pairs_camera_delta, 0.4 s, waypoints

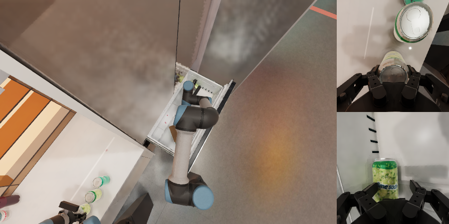R 214 -218 1492, 24 -8 97, -51 83 20, 77. L -517 582 952, 1 31 95, 96 25 -9, 63. Camera 1432, 0 -30 -95

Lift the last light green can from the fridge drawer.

R: position x=-10 y=+10 z=-7 rotation rx=+0.0 ry=-0.2 rz=+0.0 grip=+1 | L: position x=+0 y=+0 z=+0 rotation rx=+0.3 ry=+0.1 rz=+0.3 grip=-15
